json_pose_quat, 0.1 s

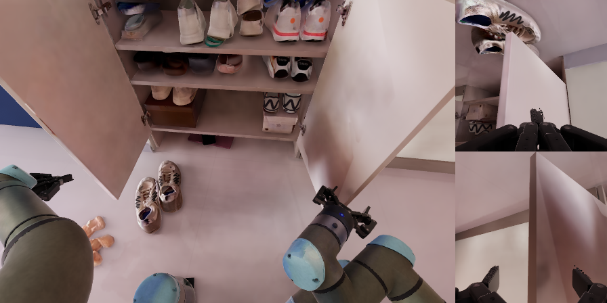R 185 -295 190, 60 -71 -38, 76 65 0, 87. L 335 586 170, 66 -58 -47, 66 75 0, 0. Camera -66 53 746, 63 -1 -78, -6 -100 -3
{"right": {"position": [0.185, -0.295, 0.190], "rotation": [0.506, 0.348, 0.753, -0.235], "gripper": 0.087}, "left": {"position": [0.335, 0.586, 0.170], "rotation": [0.483, 0.301, 0.802, -0.183], "gripper": 0.000}}

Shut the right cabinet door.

{"right": {"position": [0.191, -0.298, 0.191], "rotation": [0.507, 0.348, 0.753, -0.235]}, "left": {"position": [0.335, 0.586, 0.169], "rotation": [0.483, 0.300, 0.802, -0.184]}}
